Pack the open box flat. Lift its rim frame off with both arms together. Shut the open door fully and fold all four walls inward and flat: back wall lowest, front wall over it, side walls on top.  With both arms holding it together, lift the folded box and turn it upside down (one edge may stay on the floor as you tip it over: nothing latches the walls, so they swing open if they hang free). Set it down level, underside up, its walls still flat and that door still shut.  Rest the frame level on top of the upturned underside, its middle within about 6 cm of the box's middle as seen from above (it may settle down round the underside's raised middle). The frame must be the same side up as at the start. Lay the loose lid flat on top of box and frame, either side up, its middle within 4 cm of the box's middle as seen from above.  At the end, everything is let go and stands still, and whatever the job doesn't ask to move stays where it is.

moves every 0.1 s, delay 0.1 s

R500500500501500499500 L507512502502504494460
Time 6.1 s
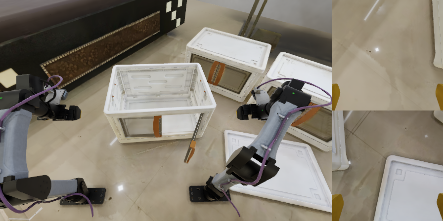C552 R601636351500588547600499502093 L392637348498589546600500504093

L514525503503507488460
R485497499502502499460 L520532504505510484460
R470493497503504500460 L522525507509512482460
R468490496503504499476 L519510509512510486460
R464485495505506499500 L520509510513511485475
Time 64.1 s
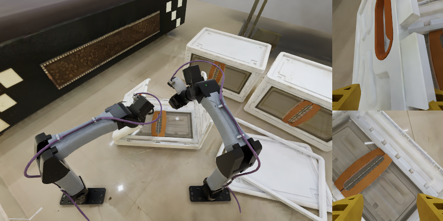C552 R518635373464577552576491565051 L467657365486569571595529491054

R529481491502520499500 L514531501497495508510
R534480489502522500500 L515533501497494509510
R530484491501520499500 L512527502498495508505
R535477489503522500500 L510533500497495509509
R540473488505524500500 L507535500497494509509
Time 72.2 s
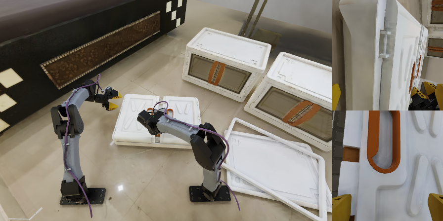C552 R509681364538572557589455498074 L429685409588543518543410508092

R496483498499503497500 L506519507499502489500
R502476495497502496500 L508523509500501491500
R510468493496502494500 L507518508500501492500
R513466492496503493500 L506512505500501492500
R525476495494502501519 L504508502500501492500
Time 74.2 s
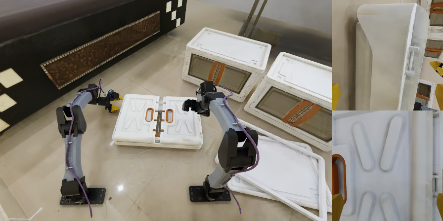C552 R545670385470586542594535495092 L430692412591538518537407509092

R512492507494491533500 L502498499501501497500
R511490504493491534500 L501499498
R512489503493491535500
R512489501493492535500
R511493500492492536500
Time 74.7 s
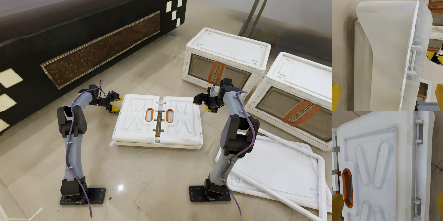C552 R559671395441572536577564497092 L430691412592536518535407509092

R509495500492493537500
R504505501492494537500
R501513501492495537500
R495507497493496531500
R494509499496497528500
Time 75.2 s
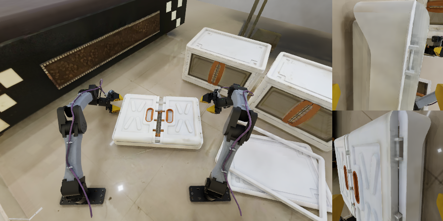C552 R565680400422556527557582495092 L430691411592535518534406508092

R495507501498498526500 L500502499
R497505504500500523500 L500502499
R497508503496501521500
R495505501493502519500 L500502499
R494497501493502516500
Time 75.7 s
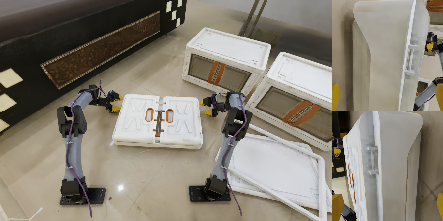C552 R564690403414545524545589497092 L430691411592535518534406508092

R493496500493503515500 L500502499
R492496499494503514500
R493497500494503513500
R493500500494503513500
R493499500494503512500
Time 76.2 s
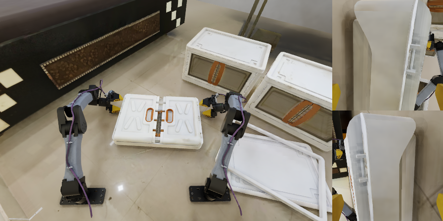C552 R564693404413542524543590495092 L430691411592535517534406508092

R493499501495503511500 L501503500
R492498501495503511500 L502506501
R492498499495502511500 L501505501
R492500498494502512500 L502506502
R491502497494502512500 L502507502
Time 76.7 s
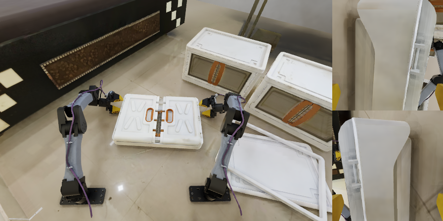C552 R564694406413542525543590495092 L430692411592535517534406508092

R492501497494502512500 L502507501
R492497497495502511500 L502505501
R492498496494502511500 L502504501
R493498496494502511500 L502502502
R493498495494502511500 L502501502
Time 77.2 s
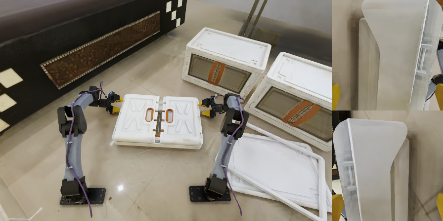C552 R564695406413542525542590496092 L430694411592535518534406508092

R492498495494502511500 L502501502
R492498495494502511500 L502502502
R493498495494502511500 L502501502
R493498495494502511500 L502501502
R493498495494502510500 L502502502
R493498495494502510500 L502501502
R493498494494501510500 L502501502
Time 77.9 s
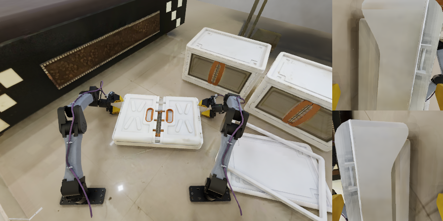C552 R563695406412541525541591496092 L430694411592535518534406508092

R493499494494501510500 L502501502
R493498494494501510500 L502501502
R488497495494501510500 L509501502499501500500
R482495496494502510500 L515501502499503500500
R478495496494501510500 L518500501500504500500
R476497496494499508500 L518499501500504500500
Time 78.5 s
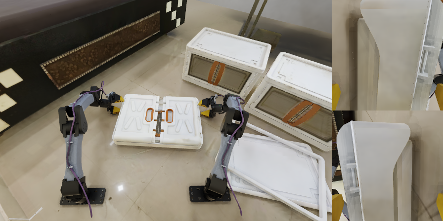C552 R562694406411538526538592495092 L433694412593534516534406506092

R476497497494497507500 L516499499499503500500
R478497496494497506500 L513499499499502501500
R485497495494499506500 L509499499
R488497495494499506500 L509499500498501501500
R489497495493499506500 L508499500499501501500
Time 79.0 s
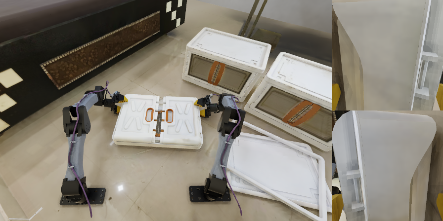C552 R555694407410538523538592497092 L438694411593534512533406505092

R488497494493499506500 L508499501499501501500
R486497495493498506500 L509499501499502501500
R485497495493498506500 L510499501
R486497495493499506500 L512499500
R490497494493500506500 L511499499
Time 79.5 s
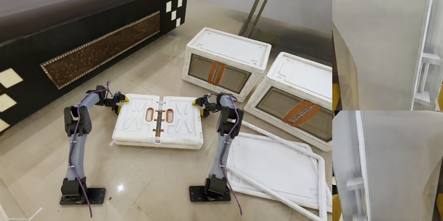C552 R552694407410539520539592498092 L439694411593534512533406505093

R491497494493500507500 L511499499
R491497493493500507460 L511499498499502501460
R491497493493500507460 L511500498499502501460
R491496493493500507460 L511497498499502501460
R491496493493500507460 L511497499499502501460
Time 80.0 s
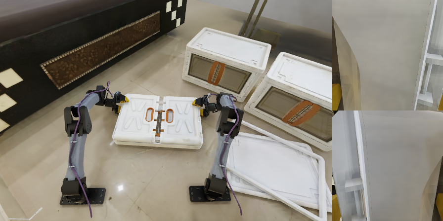C552 R553694407410539520539592498091 L439695411593534512534406505089

R491496493493500507460 L511497499499502501460
R491496493493500507490 L511497499
R491496493493500507490 L511497498
R491496493493500507490 L511497498
R491496493493500507490 L511497498
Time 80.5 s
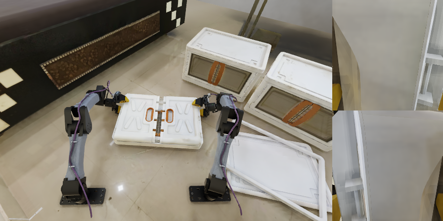C552 R553694407410539520539592498091 L439695411593534512534406505089

R492497493494500506490 L511497498
R492496494494500506490 L510497498
R492496494494500506490 L510497498
R492497493494500506490 L511497498
R492496494494500506490 L511497498
R492497493494500506490 L510497498
R492496494494500506490 L510497498
R492496494494500506490 L511497498
R492497493494500506490 L510497498
R492489494497500506490 L510490498503502500490
R492482494500500506490 L510483498506503499490
R491474495504500506490 L509475498509503498490
R490466495507500506490 L507467498512503498490
R488457497511499505490 L504458497516503497490
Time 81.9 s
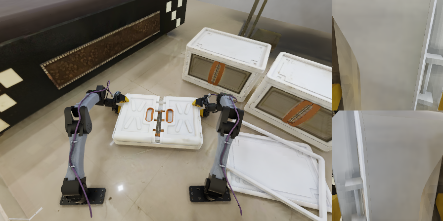C552 R553694406410538521538592498091 L439695411593534512534406504089

R485449500515498505490 L501450497520503496490
R483440503519497505490 L498441498524503496490
R482431506523497505490 L496432500528503495490
R481422509527496505490 L495424502532503494490
R483426509525496505490 L497427503530503495490
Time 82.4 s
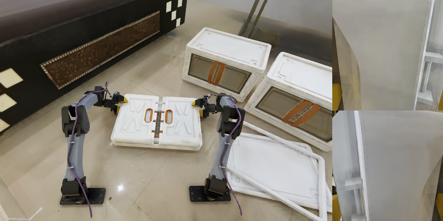C552 R551692405410537523539592502091 L437692409593533514533406500089

R483424509527496505490 L497424503532504495490
R483423507528495505490 L496424502532504495490
R485429505525495505490 L498430501530504495490
R484426506527494506490 L496426501532504495490
R483423505528494506490 L495423501534504495490
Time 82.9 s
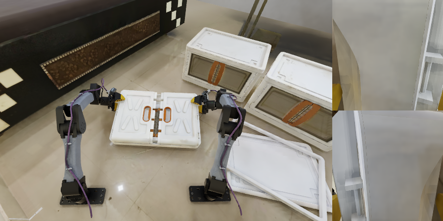C552 R548684407410535525539591513091 L435685410594530518532406490088

R484427504527494506490 L496427501532504495490
R483422505530494506490 L495422501535504495490
R485428503527494506490 L497428501533505495490
R484426502528493506490 L496425500534505495490
R483423502530492506490 L494422499536505495490
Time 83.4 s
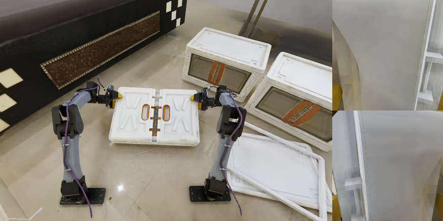C552 R546678408409532527539590522091 L433679410594527521531407480088

R484426501529493506490 L495424499534504496490
R485428501528493506490 L496427499533504496490
R485425501530492506490 L495423498535504496490
R484423500532491506490 L494421497537505496490
R485428499530491506490 L495425497534505496490
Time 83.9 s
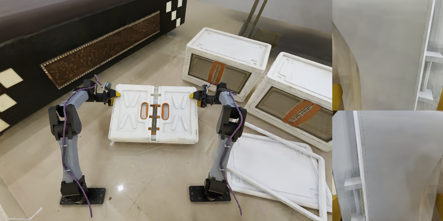C552 R545673409409529528538587531090 L431674410594525523531409471088

R486430499528492506490 L496428497533505496490
R485425499531491506490 L495422497536505496490
R486427499530491505490 L496424497535504497490
R487429498529492505490 L497425497534505497490
R488432497528492505490 L498429496532505497490
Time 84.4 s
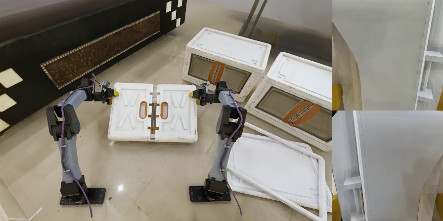C552 R543670410408527529536586537090 L429671410594523524530411466087

R486427498530491505490 L496423496535505497490
R487428497530491505490 L497424496534505497490
R488429497529491505490 L497425496534505497490
R488430497529492505490 L498426496533505497490
R489431496528492504490 L499427496533505497490
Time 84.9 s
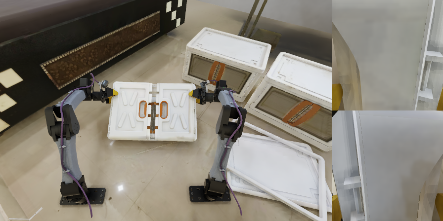C552 R543668411408525529535585539089 L428670410594522525530412463087

R489433496527492504490 L499429496532505497490
R488427496531491504490 L497422495535505497490
R488427496530491504490 L497423495535505497490
R488428496530491504490 L497423495535505498490
R488430495529491504490 L498425495533505498490
